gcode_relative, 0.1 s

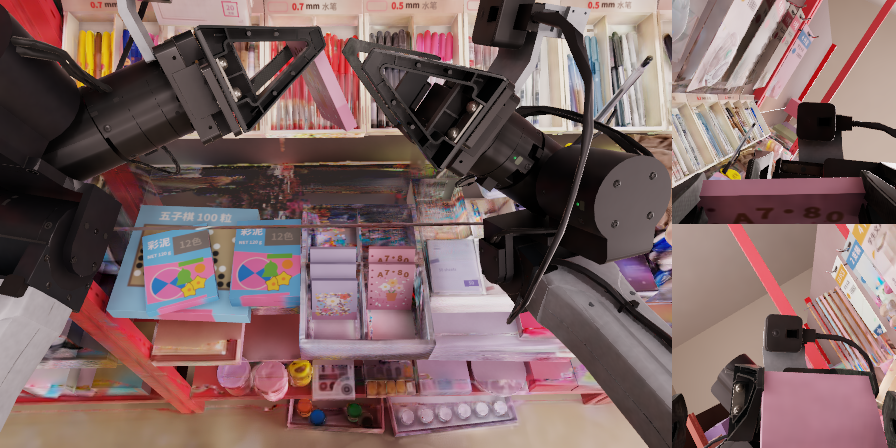R 286 -24 515, 19 84 51, 87 10 -49, 97. L 306 34 516, 41 -90 18, -81 -26 52, 73. Camera 5 8 712, 57 -2 -82, -2 -100 1

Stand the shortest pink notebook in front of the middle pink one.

T1 G91 G1 X0.4 Y-1.4 Z-1.0 A-0.3 B-0.1 C-0.1 S97.8
T2 G91 G1 X-1.5 Y-1.6 Z-7.5 A1.1 B0.1 C1.0 S67.2
